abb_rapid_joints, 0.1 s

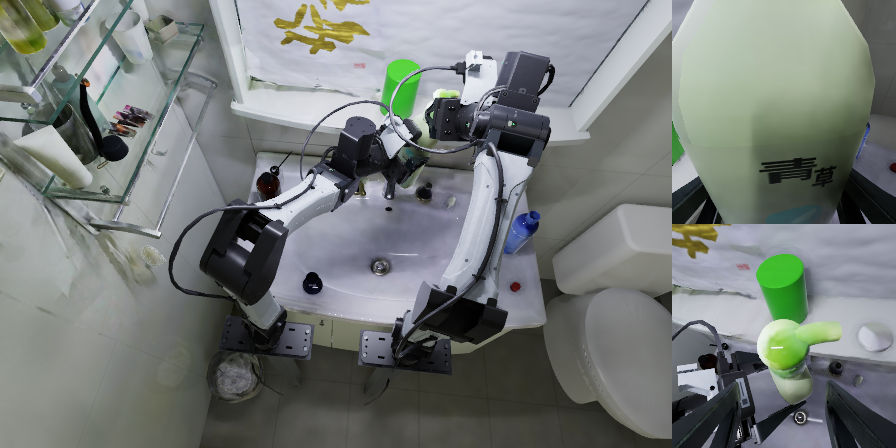R joints -13 83 109 -69 -27 -10, 353 -159 519, 74 30 -60, 25 -95 -17, 58. L joints -28 90 59 16 26 11, 387 -131 379, 56 -80 -23, -82 -56 -7, 71. Camera -174 -3 1031, 48 3 -88, 10 -100 2
T_ROB_R: MoveAbsJ [-12.5,82.7,109.3,-69.0,-27.1,-10.3], vmax, fine, tool0;
T_ROB_R: g_MoveTo 58.0;
T_ROB_L: MoveAbsJ [-28.1,90.0,59.3,15.8,25.8,10.5], vmax, fine, tool0;
T_ROB_L: g_MoveTo 70.8;

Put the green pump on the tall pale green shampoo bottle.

T_ROB_R: MoveAbsJ [-12.9,82.4,109.3,-69.2,-27.1,-10.8], vmax, fine, tool0;
T_ROB_R: g_MoveTo 58.4;
T_ROB_L: g_MoveTo 29.7;
